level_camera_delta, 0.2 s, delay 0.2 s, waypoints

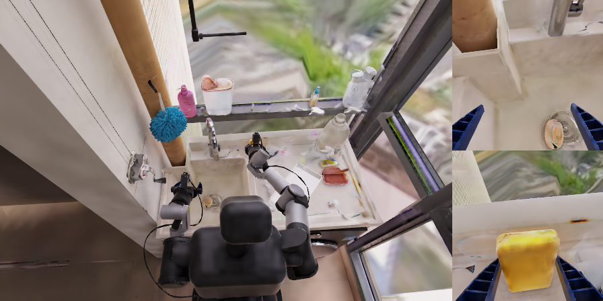R 144 1234 877, 4 58 81, 100 -1 -5, 61. L -236 1198 596, 8 59 81, 100 -2 -8, 102. Camera 1293, -2 83 56, 100 3 0

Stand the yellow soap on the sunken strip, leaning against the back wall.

R498512513500500499459
